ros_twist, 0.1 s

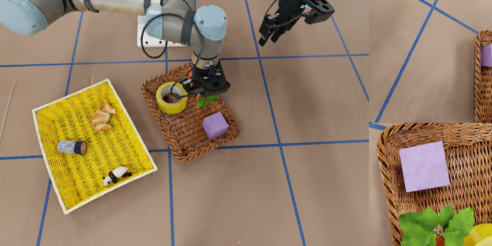R 436 107 104, 0 0 -100, 23 -97 0, 36. L 335 322 238, 10 -21 -97, 42 -87 24, 56. Camera 872 2 803, -42 5 -90, 7 100 3

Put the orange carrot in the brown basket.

right_twist: {linear: {x: -0.001, y: 0.001, z: -0.063}, angular: {x: 0.00, y: 0.00, z: 0.00}}
right_gripper: {position: 0.000}
left_twist: {linear: {x: 0.000, y: 0.000, z: 0.000}, angular: {x: 0.00, y: 0.00, z: 0.00}}
left_gripper: {position: 0.055}
